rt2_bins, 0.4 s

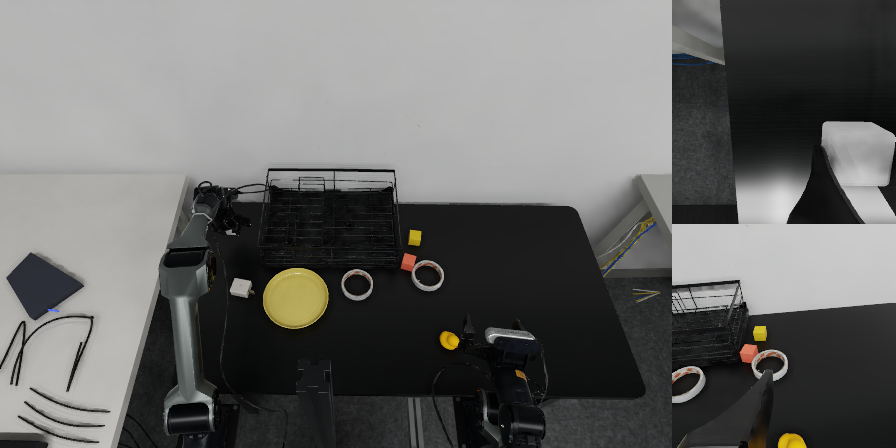R 172 -314 237, 94 -8 -32, -11 -99 -6, 100. L 538 329 66, 20 -2 -98, -7 -100 0, 34. Camera -149 21 1090, 57 0 -82, -2 -100 -1

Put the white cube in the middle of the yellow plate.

0 128 128 128 128 128 128 0 91 129 143 128 129 128 255
